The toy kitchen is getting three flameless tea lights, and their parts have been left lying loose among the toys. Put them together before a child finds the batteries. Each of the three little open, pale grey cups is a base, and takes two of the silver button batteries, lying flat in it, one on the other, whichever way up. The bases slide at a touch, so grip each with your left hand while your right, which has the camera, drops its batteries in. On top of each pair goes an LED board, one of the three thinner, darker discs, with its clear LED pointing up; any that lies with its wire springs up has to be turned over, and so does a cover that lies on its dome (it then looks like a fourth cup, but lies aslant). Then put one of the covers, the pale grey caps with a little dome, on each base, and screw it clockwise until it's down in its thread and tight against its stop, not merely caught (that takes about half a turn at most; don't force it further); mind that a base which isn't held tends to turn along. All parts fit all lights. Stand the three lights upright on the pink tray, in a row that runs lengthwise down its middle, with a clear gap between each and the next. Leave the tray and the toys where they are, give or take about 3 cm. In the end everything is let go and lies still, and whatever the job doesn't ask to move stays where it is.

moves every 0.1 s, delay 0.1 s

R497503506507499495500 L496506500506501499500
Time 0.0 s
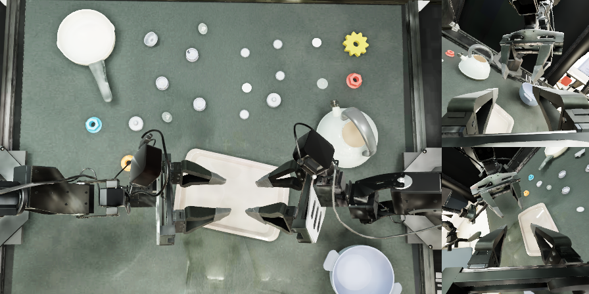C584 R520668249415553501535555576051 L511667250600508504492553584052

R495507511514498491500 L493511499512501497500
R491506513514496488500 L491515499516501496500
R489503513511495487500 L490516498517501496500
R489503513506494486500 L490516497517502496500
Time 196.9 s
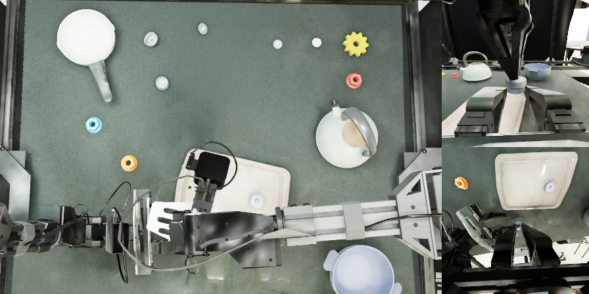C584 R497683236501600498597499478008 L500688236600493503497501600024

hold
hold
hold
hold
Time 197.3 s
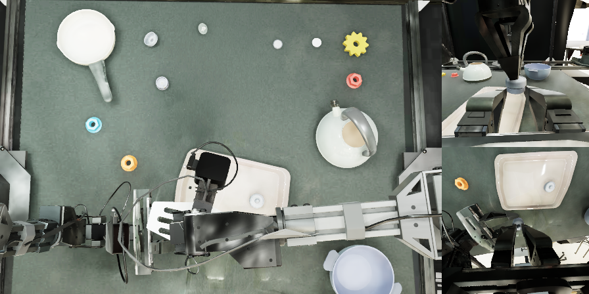C584 R497683236501600498597499477008 L500688236600493503497501600024

hold
hold
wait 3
R500499500500507500493
R500499499500514500493
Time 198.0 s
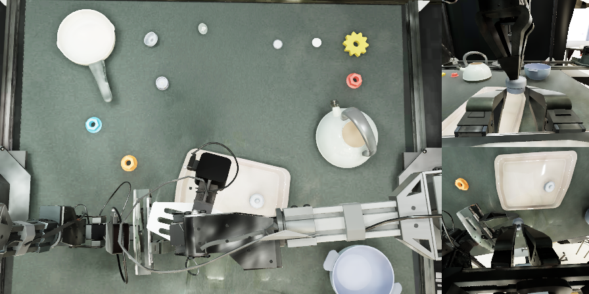C584 R497683236501600499597499475008 L500688236600493503498501600024

R500499500500511500493
R500499499500504500493
hold
hold
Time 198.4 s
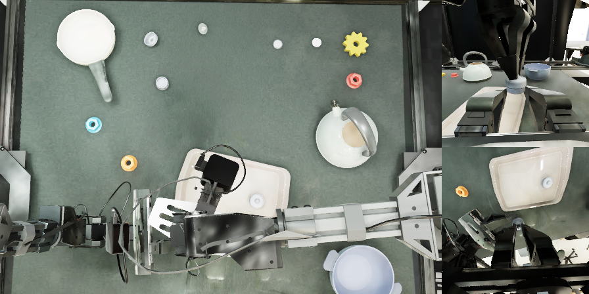C584 R497683236501600499594499465008 L500688236600493502498501600024

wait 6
R500499500500512501493
R500500500500523501493
R500500500500500500493
R500500500500500500493
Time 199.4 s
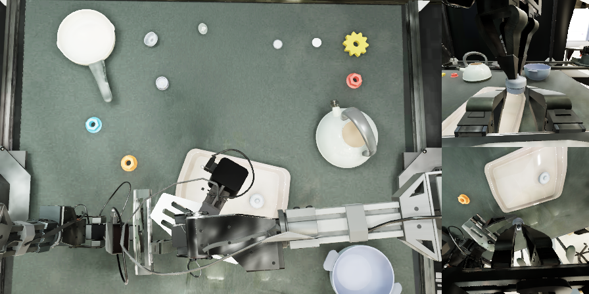C584 R497683236501600499588499453008 L500688236600492502498501600024

hold
R500501501500504500493
hold
hold
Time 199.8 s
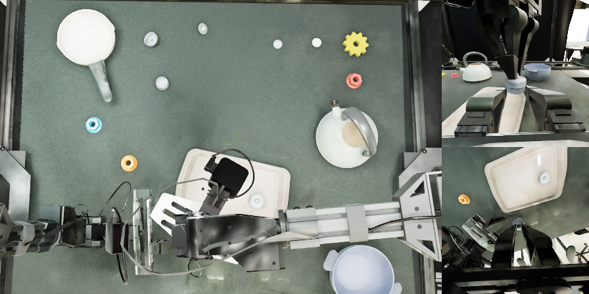C584 R497683236500600499588499453008 L500688236600492503497501600024

hold
R500500500500507500493
R500500500500514500493
R500500500500518500493
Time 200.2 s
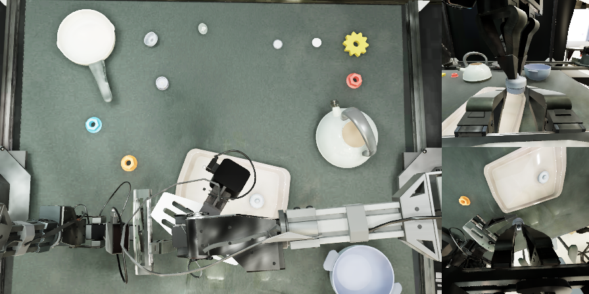C584 R497683236501600499585499448008 L500688236600492503497501600024

R500500500500519500493
R500499500500512500493
R499500501500505500493
hold
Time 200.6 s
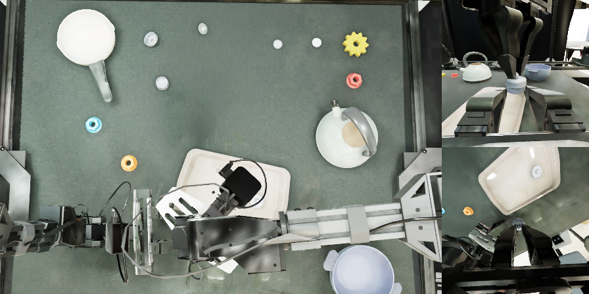C584 R498683236501600499575499434007 L500688236600492503497501600024

hold
L500500500500500500528
L500501500500500500528
L499502500500500500519
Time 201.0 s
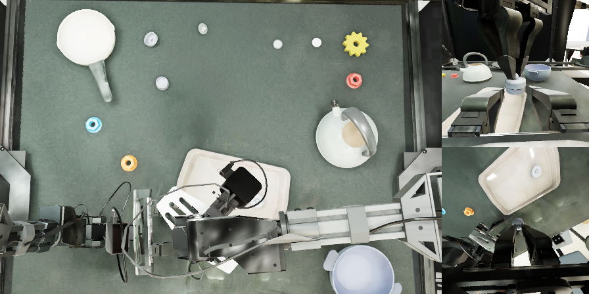C584 R498683237501600499574499433007 L500687236600492503497501600040

hold
L499502501
L499503500
L499503500
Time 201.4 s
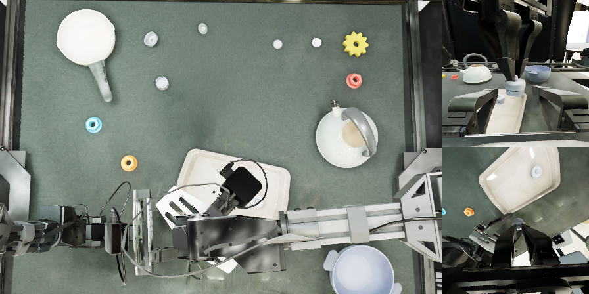C584 R498683237501600499574499433007 L500687236600491503497501600051

R499484499 L499503500
R499469499 L499503500
R500468499 L499503500
R509474507500497501493 L499503500
R516479514500493501493 L500503500
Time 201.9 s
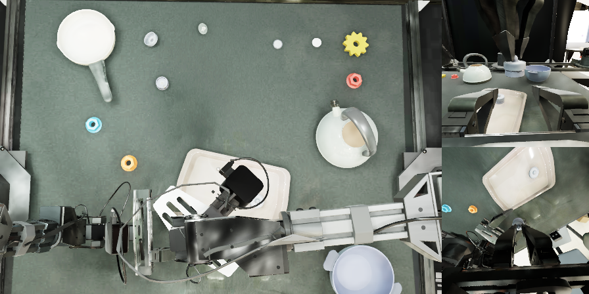C584 R498675237501600499574499433007 L500687236600491503497501600051

R522495520500492501493 L500501500
R524512522500492501493
R525525520500491500493
R517517512500494500493
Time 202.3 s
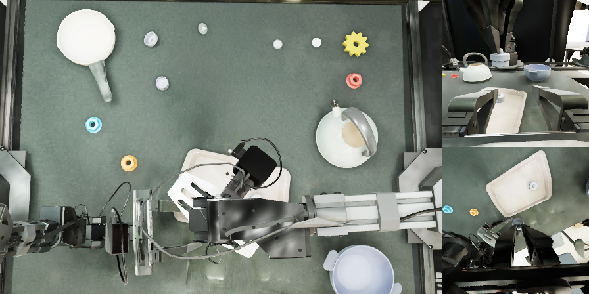C584 R504676243501600499580499440007 L500688235600492503497501600051

R516519512500494500493
R519524513501492500493
R520528515501492500493
R516528512500495500493
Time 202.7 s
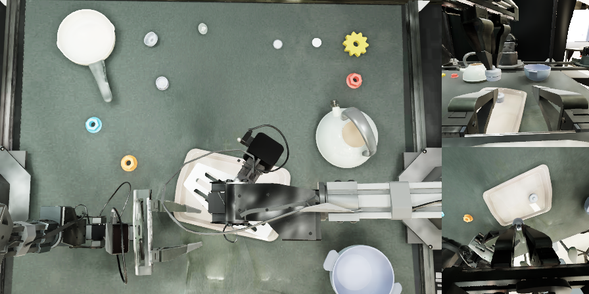C584 R510684248501600500585499447007 L500688235600492503497501600051

R511527507500497500493
R507524505
R505516501
R504515500
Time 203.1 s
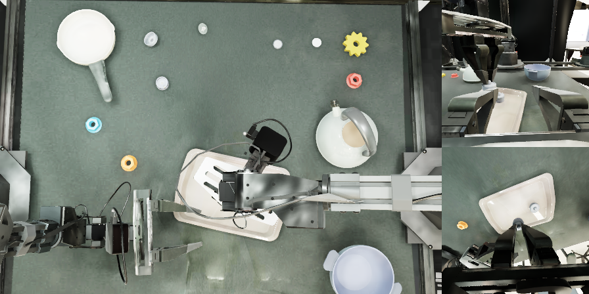C584 R513692251500600500586500449007 L500688235600492503497501600051

R504516500
R504517500
R504516500
R505516500
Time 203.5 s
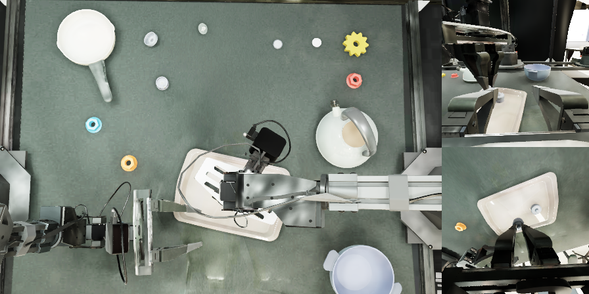C584 R513695251499600500586501449007 L500688235600492503497501600051

R505515500
R504515500
R504514500
R504511500
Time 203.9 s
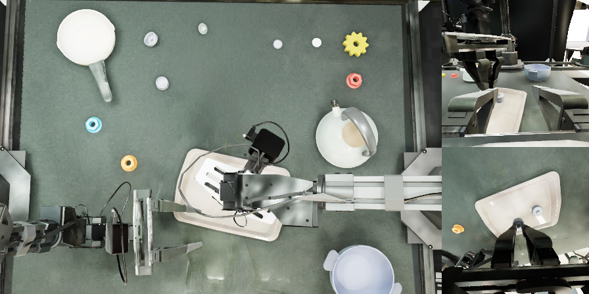C584 R513698251499600500586501449007 L500688235600492503497501600051

R504508500
R505507500
R505507500
R504507500
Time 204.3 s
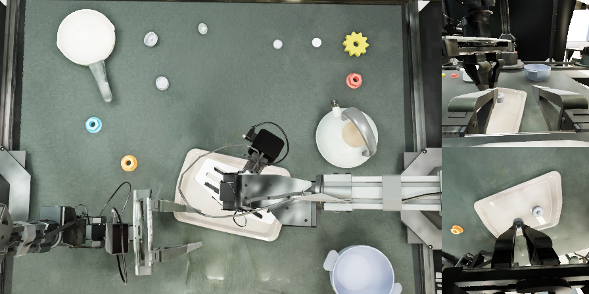C584 R513699251499600500586501449007 L500688235600492503497501600051

R503504501
R502502501
R502502501
hold
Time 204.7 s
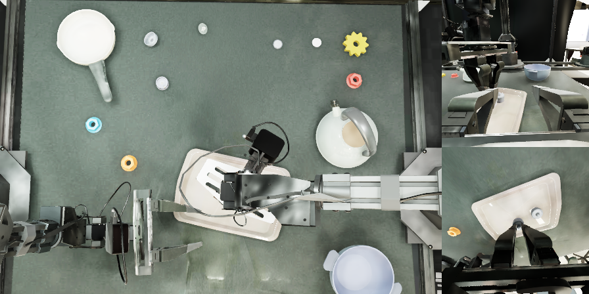C584 R514700251500600500587499450007 L500688235600492503497501600051

hold
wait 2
R501503499
R501505500
R501506500
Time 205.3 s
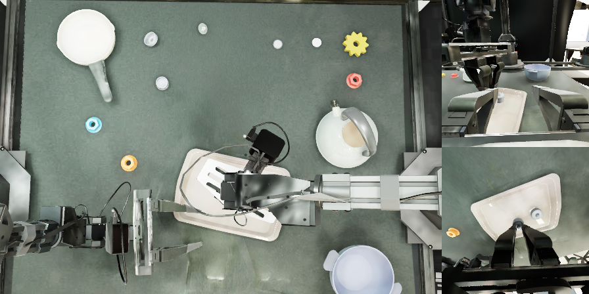C584 R514701251501600500587499450007 L500688235600492503497501600051

R500507500
R501508501
R501506501
R500506501
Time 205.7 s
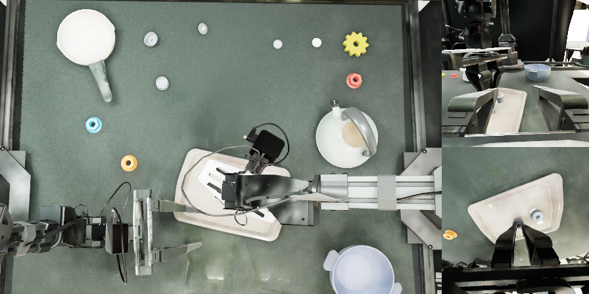C584 R514703251501600500587499450007 L500688235600492503497501600051

R500507500
R500507499
R500507499
R500508500
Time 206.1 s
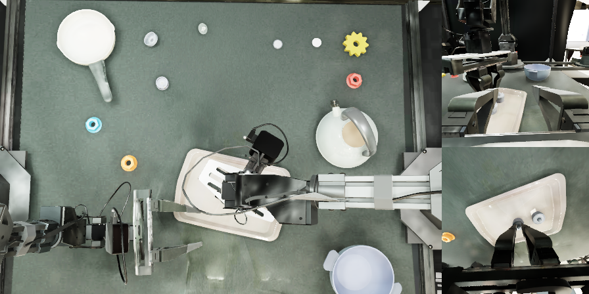C584 R514706251501600500587499450007 L500688235600492503497501600051

R500507500
R500500500
R500500500
R500500500
R500498500
R500498500
R500497500
R500496500
R499495500
R498494500
R499494500
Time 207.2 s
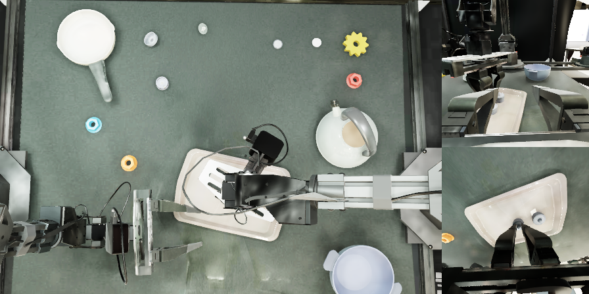C584 R515706251501600500587499450007 L500688235600492503497501600051

R498495500
R497494500
R497494500
R496494500500500502514
R496495500
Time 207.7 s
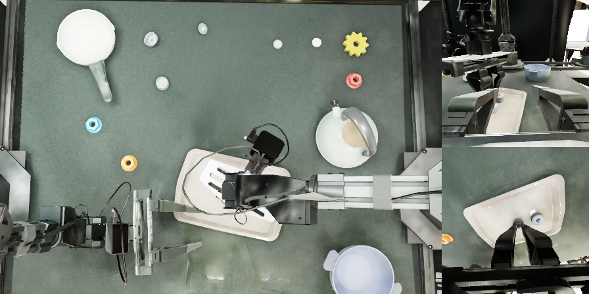C584 R515706251502600500587498450008 L500688235600492503497501600051

R497495500
R497496500500500501492
R498496500500500501491
R498498500500500501494
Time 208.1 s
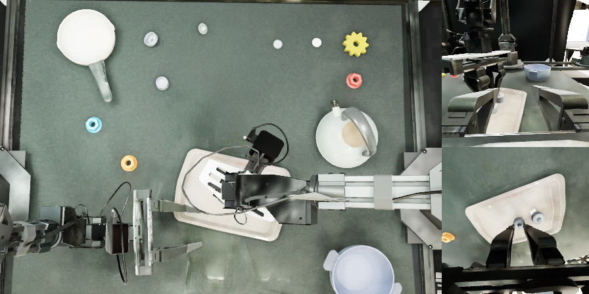C584 R514705251501600500587499450014 L500688235600492503497501600051

hold
hold
hold
R500500499500500500511
R500500499500500500511
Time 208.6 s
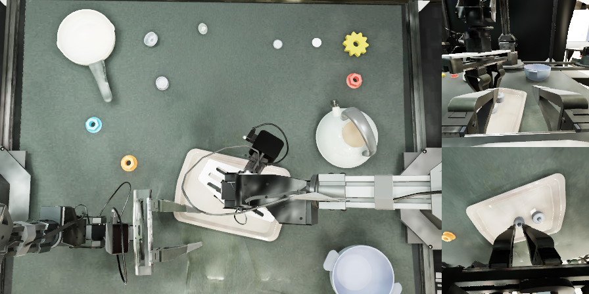C584 R514705251501600500587499450013 L500688235600492503497501600051

R500500500500500500507
hold
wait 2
R498481502
R497463505
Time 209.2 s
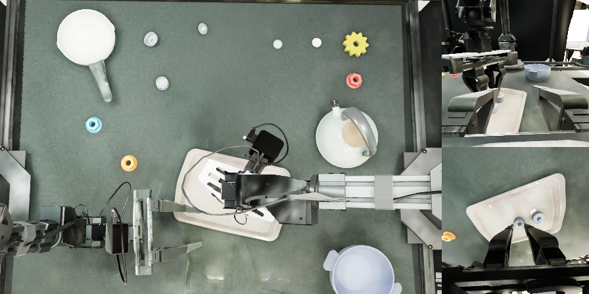C584 R514705251501600500587499450021 L500688235600492503497501600051

R493465511501492500500
R491478516502484499500
R488492522504479498500
R486500525504479498500
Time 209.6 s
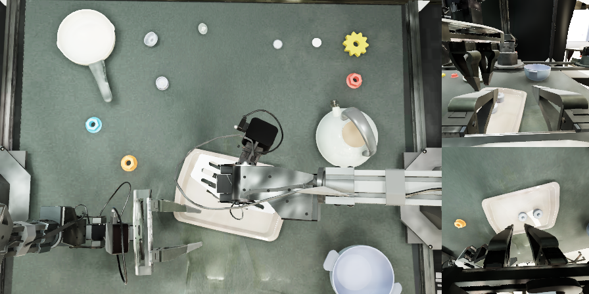C584 R511693254500600501593501462021 L500688235600492503497501600051

R486506526504478497506
R485506526504478497506
R485506526504479498505
R485506527504479499500
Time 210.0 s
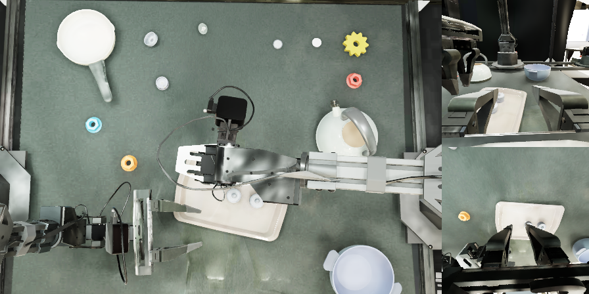C584 R507693262500600506599501487026 L500688235600492503497501600051

R485506527504479499500
R484506527504478499500
R484505527504478499500
R484505527504478500500
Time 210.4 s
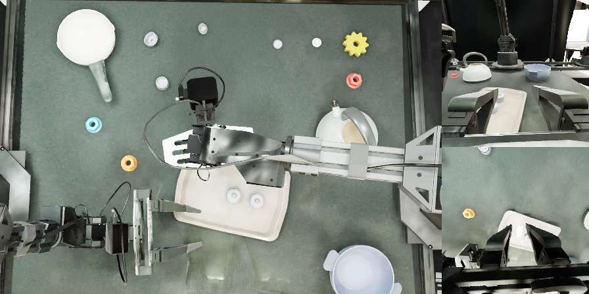C584 R501693272498599510598500519028 L500688235600492503497501600051

R483505527504479501506
R483505527504479501506
R483505527504478501505
R482504527503478501500
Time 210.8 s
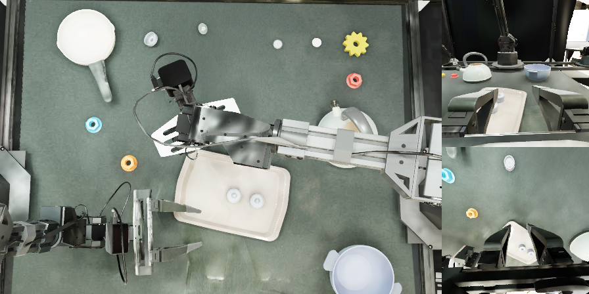C584 R495694280494599514589499546033 L500688235600492503497501600051

R482504526503479502500
R483505526503479502500
R482504526502479503505
R482504526502478503505
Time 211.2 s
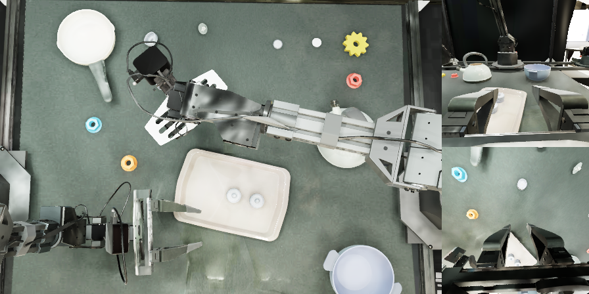C584 R491694288489598515575499567034 L500688235600492503497501600051

R482504526502479503500
R481503525502479504500
R482504525501479504500
R481504524501478504500
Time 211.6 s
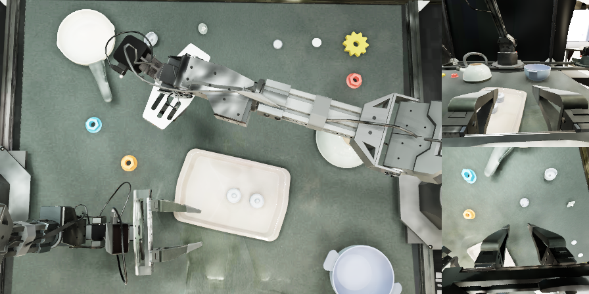C584 R484694298481597513550498587038 L500688235600492503497501600051

R483503523500479504505
R485503520500482503505
R488503514500487503500
R492508507499493502500
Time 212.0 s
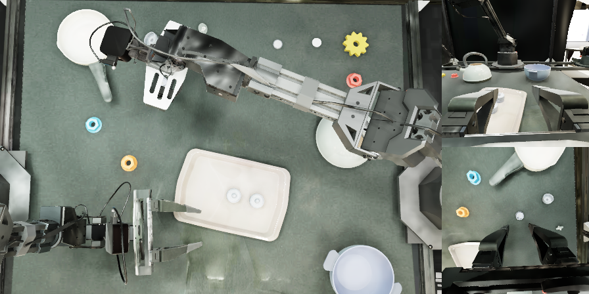C584 R479695307474596509526498597043 L500688235600492503497501600051

R495511502499496501500
R496512500
R496510501
R496509501
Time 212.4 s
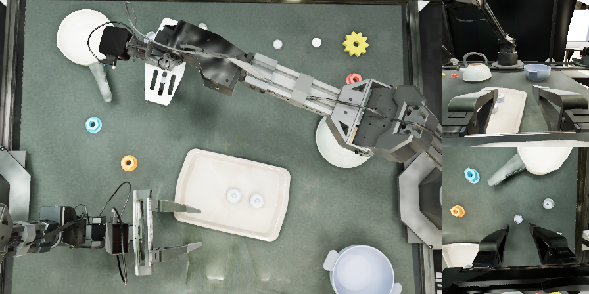C584 R478698308474596507521499598043 L500688235600492503497501600051

R496509502
R496510502499499501500
R497507501
R498504502
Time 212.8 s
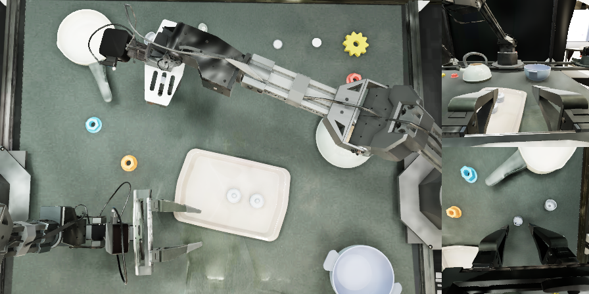C584 R478701308474596507520499598043 L500688235600492503497501600051

R498502501
R498501500
R498502499
R498501500
hold
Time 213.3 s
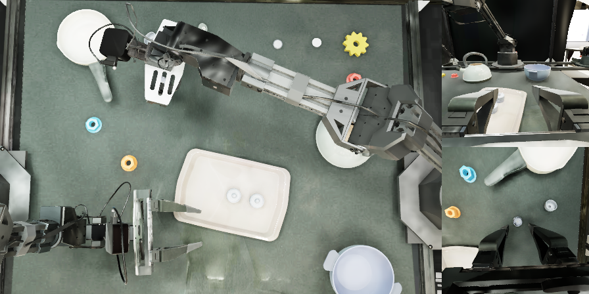C584 R478702309473596506520499598043 L500688235600492503497501600051

hold
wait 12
R500506499
R500512498
R501516498
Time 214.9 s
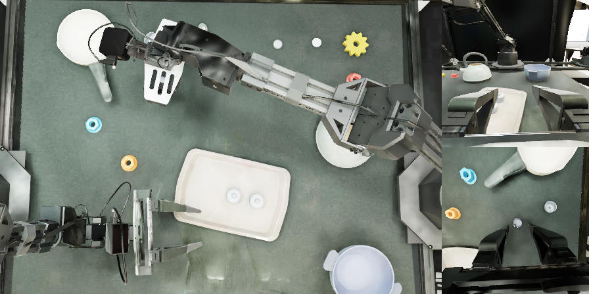C584 R477702309472596506520499598043 L500688235600492503497501600051

R502516496
R503516497
R503515497
R503515497
